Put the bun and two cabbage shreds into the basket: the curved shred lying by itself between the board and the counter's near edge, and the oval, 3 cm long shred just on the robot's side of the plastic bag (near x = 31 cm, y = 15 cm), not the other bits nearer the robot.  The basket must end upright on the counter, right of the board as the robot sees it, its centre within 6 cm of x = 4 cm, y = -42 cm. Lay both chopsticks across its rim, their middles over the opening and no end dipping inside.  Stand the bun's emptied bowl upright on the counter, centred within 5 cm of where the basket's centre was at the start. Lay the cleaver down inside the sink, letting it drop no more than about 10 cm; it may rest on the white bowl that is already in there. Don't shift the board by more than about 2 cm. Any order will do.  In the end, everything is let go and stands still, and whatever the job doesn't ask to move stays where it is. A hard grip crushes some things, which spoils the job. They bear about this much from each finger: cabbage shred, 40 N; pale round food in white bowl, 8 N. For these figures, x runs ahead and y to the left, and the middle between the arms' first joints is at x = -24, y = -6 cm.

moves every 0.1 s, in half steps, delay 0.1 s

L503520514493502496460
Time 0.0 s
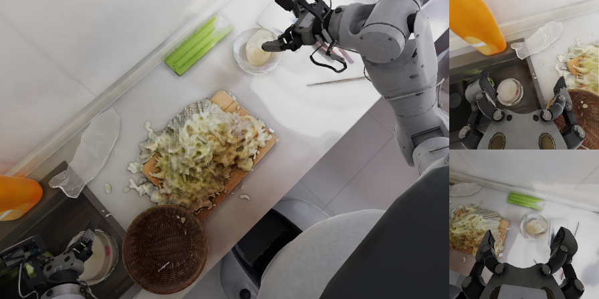C579 R529651353429557542551501586121e620664286 L406679237461559570588502547121e493673162

L506540529483504492460
L511566550474508487460
L513582563465512485460e439486525
L515594573462514482461e427480536
L513598574460514482476
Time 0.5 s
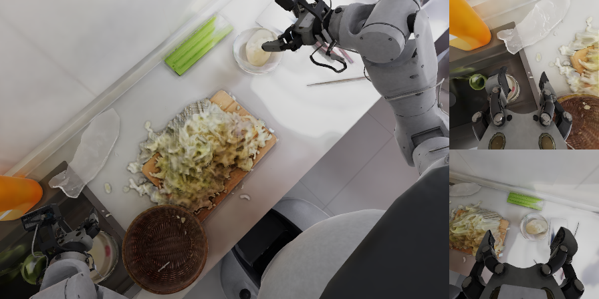C579 R529651353429557542551501586121e620664286 L409697249474579555592502540047e485671169

L515588573461512483492
L513572572467510486500
L511548559477508490500e452466559
L509530543484506491500e461470540
L498514520491502498500
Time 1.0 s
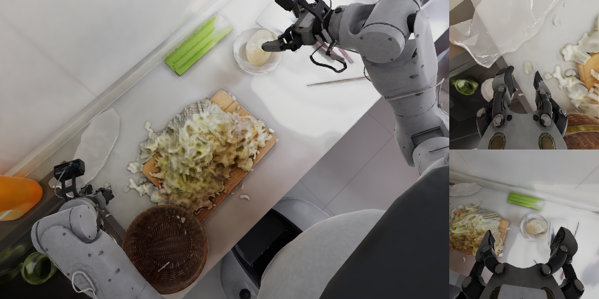C579 R529651353429557542551501586121e620664286 L412714263488594533595500532039e473665183

L497502506
hold
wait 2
L506504500
L510506498
L513510498
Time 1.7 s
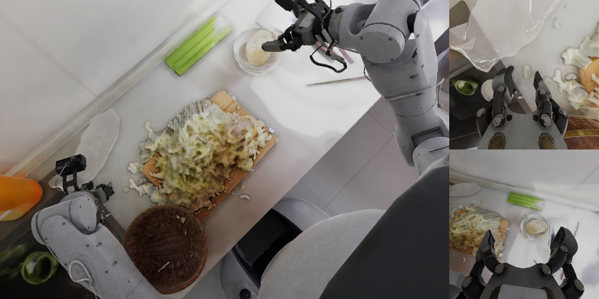C579 R529651353429557542551501586121e620664286 L412715263488594532595501532039e471664184

L513508498
L508510500e491498486
L504514501e485496487
L498512496
L500510497
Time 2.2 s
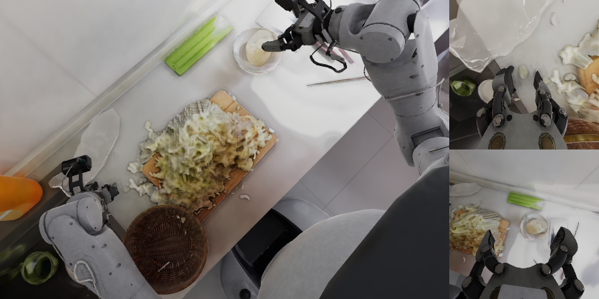C579 R529651353429557542551501586121e620664286 L414717264488594533595501532039e470664182

L499510499
L499512499
L500512497e487494491
L500512497e485494489
L500500500
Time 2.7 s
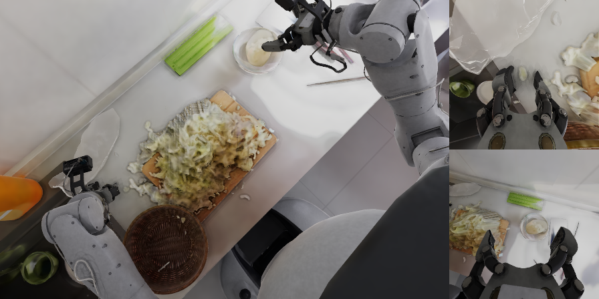C579 R529651353429557542551501586121e620664286 L414719264488593533595501532039e469664181

L500500500500500500500
hold
hold
L500502497500500500462
L500502497500500500462
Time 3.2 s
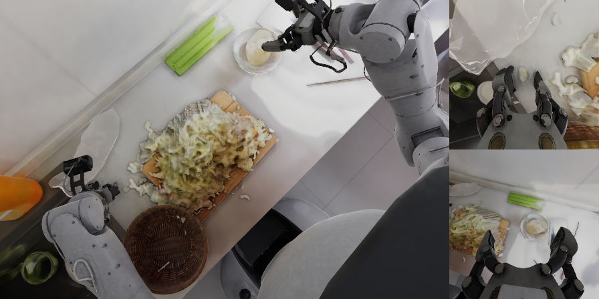C579 R529651353429557542551501586121e620664286 L414719264488594533595501532025e469663180

L500502500500500500475
L500500500500500500488
L500500500500500500488
L500500500500500500488
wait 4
L503474497
L505448494500502500490
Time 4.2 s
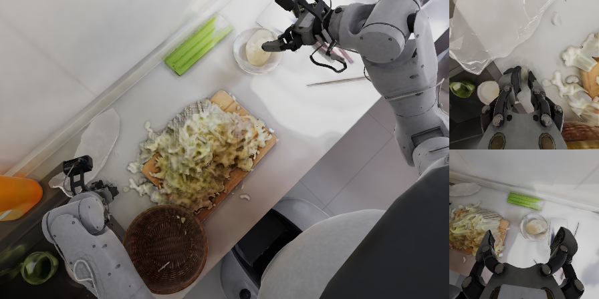C579 R529651353429557542551501586121e620664286 L415718264488594532595501532013e467663178

L515414487501506501490
L527394476501506501490
L559414456501506501490e430456390
L582446434496510504490e442454374
L598478419496512504490
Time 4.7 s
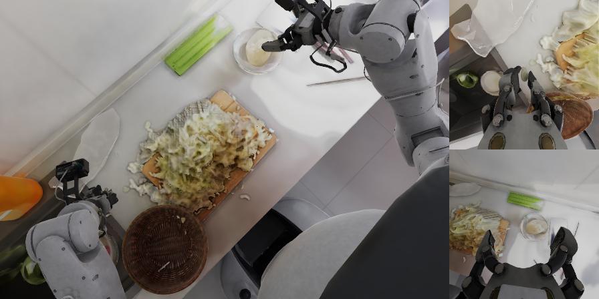C579 R529651353429557542551501586121e620664286 L427698255491594534596500528013e461658163

L600490415499512501490
L593498401499508499490
L582500393499506501490e507440368
L571514389499508501490e504412363
L566528384496510502490
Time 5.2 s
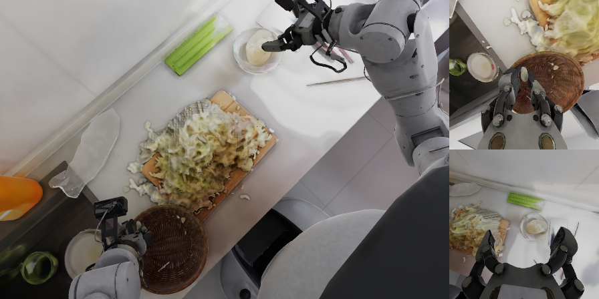C579 R529651353429557542551501586121e620664286 L449697231492593535598501520013e463649134

L551562411496508499490
L538586440496508499490
L522578464
L515558478
L505528494499500499524
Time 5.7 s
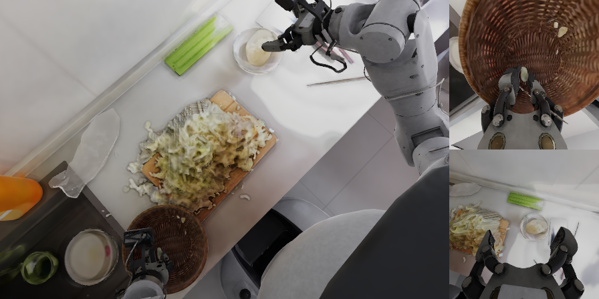C579 R529651353429557542551501586121e620664286 L456713218494594534599501516013e468640119

L504510498500500497524
L501500501501500499519
hold
hold
hold
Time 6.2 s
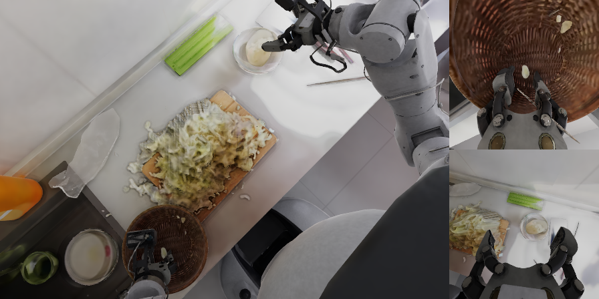C579 R529651353429557542551501586121e620664286 L457714217495594533599500515036e468639119

hold
L500472497500512503500
L501444493499526501500
Re533476511 L508422497497540503500
Re542468514 L514412502497550503500
R520526510497502492460 L539436541499556504500
R533542520492506490460 L558466572497556506500
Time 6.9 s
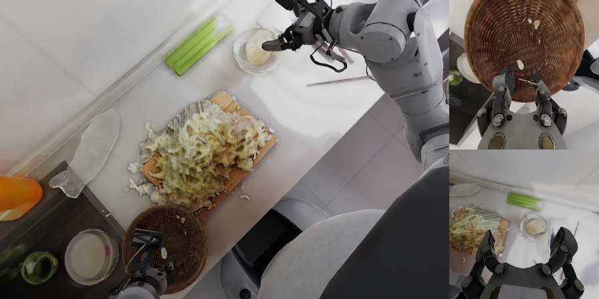C579 R530652354430558541551500586109e625660288 L462698218506595530598501478036e460634124

R555568537487510485460e548466503 L584486598499558501500
R569584546484512480465e557456509 L587494609501558501500e469582640
R583596554482516475477 L591500608501558501500e460544648
R583598554481516477490 L591502599497560503500
R583598554481516477500 L585510573497560506500
